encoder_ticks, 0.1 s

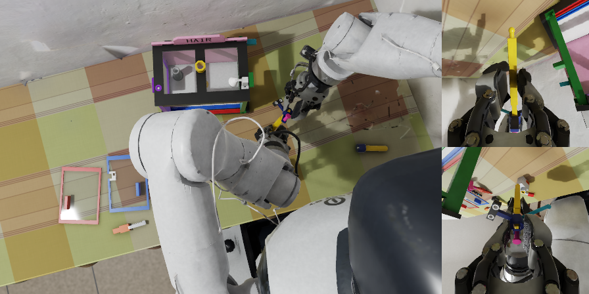R joints 43 -86 -70 -95 136 27 37, 339 -28 196, -28 47 -84, -67 -72 -18, 18. L joints -29 -92 52 -126 117 -46 -27, 304 18 133, 49 -23 -84, 66 72 19, 10. Camera 209 171 1185, 8 -1 -100, -25 -97 -1
2535,1075,1257,965,3590,2356,2470,18,1717,1006,2642,615,3375,1529,1739,10

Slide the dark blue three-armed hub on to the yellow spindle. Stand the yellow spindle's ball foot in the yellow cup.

2524,1069,1260,968,3595,2351,2462,0,1717,1006,2642,615,3375,1529,1739,0
